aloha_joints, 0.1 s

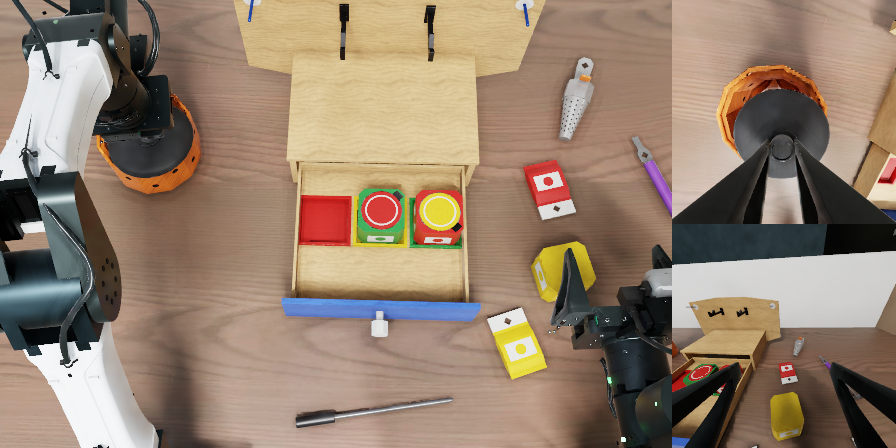R joints -2 1 1 -5 -6 1, 242 -245 193, 100 5 -7, 5 -100 -2, 91. L joints 5 122 100 -59 0 0, 446 297 102, 16 2 -99, 11 -99 0, 25. Camera 11 34 915, 35 2 -94, 1 -100 -2
[0.080, 2.133, 1.744, -1.022, -0.006, 0.001, 0.27, -0.042, 0.013, 0.019, -0.080, -0.110, 0.017, 1.00]

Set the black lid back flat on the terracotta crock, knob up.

[0.089, 2.112, 1.769, -1.018, -0.010, -0.005, 0.00, -0.042, 0.013, 0.019, -0.080, -0.110, 0.017, 1.00]
